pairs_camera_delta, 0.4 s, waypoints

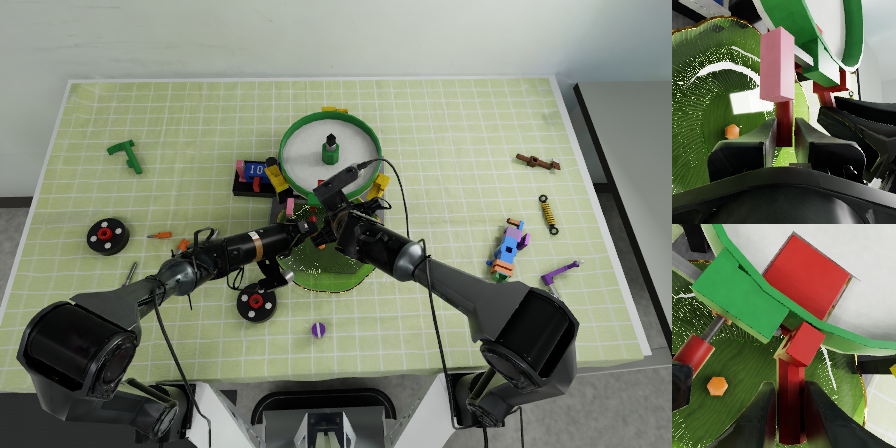R 9 -13 811, -10 -14 98, 84 -54 2, 15. L -55 11 817, 69 -22 69, 63 -29 -72, 14. Camera 868, 3 -41 -91

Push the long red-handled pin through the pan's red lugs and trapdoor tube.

R: rotation rx=+0.0 ry=+0.1 rz=+0.0 grip=-2 | L: position x=-3 y=-19 z=+6 rotation rx=+0.4 ry=-0.6 rz=-1.2 grip=-3
